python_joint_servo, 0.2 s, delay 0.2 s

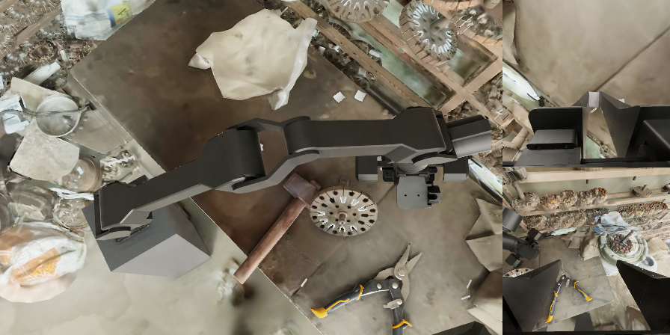R joints -1 70 73 -44 1 0, 351 -237 276, 75 -3 -66, -2 -100 2, 86. L joints -21 144 125 -53 0 103, 521 30 20, 29 -10 -95, -78 55 -30, 14. Camera 148 3 749, 15 25 -96, 86 -51 0
right.servo_j([-0.009, 1.223, 1.271, -0.773, 0.023, -0.005])
right.gripper.move(0.086)
left.servo_j([-0.373, 2.507, 2.178, -0.928, -0.005, 1.806])
left.gripper.move(0.014)

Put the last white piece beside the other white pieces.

left.servo_j([-0.372, 2.511, 2.166, -0.914, -0.003, 1.806])
left.gripper.move(0.010)
